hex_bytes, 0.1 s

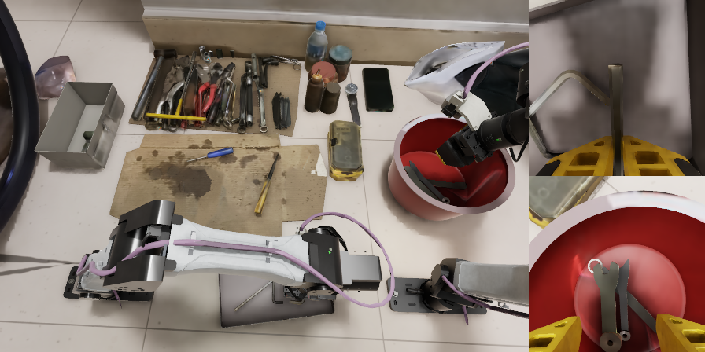R 379 547 348, -26 91 33, 78 0 62, 49. L 70 683 88, 0 100 1, 100 0 -9, 6. Camera 722, -2 89 46, 100 2 0

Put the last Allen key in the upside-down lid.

8008008008008008007947FC8038297F97FF80BFFF
